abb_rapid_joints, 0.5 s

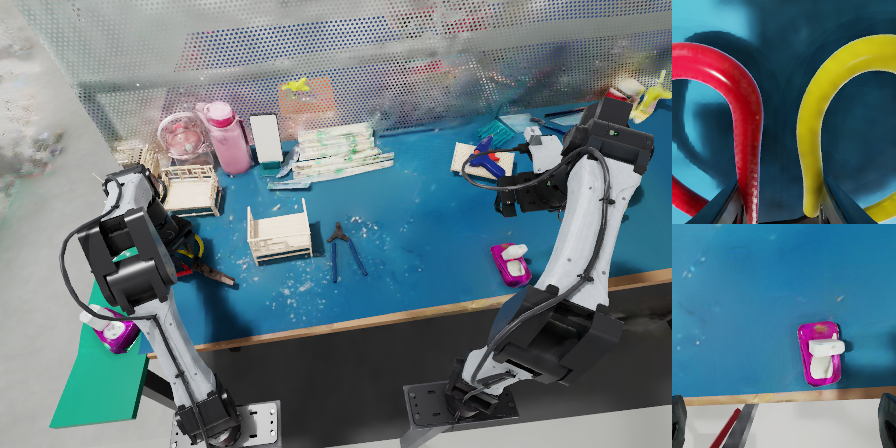R joints -33 85 98 -83 -13 -31, 274 -364 266, 40 1 -92, 1 -100 -1, 96. L joints 18 128 103 -73 4 -35, 378 344 31, -12 -11 -99, 81 -59 -3, 38. Camera -127 9 847, 56 -4 -83, -10 -99 -2
T_ROB_R: MoveAbsJ [-33.2,84.9,98.0,-83.2,-12.9,-31.1], vmax, fine, tool0;
T_ROB_R: g_MoveTo 96.4;
T_ROB_L: MoveAbsJ [18.2,128.0,103.0,-73.4,3.7,-35.3], vmax, fine, tool0;
T_ROB_L: g_MoveTo 37.6;

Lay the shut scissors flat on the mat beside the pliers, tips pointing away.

T_ROB_R: g_MoveTo 96.6;
T_ROB_L: MoveAbsJ [18.3,125.9,104.3,-76.5,3.9,-35.2], vmax, fine, tool0;
T_ROB_L: g_MoveTo 0.0;
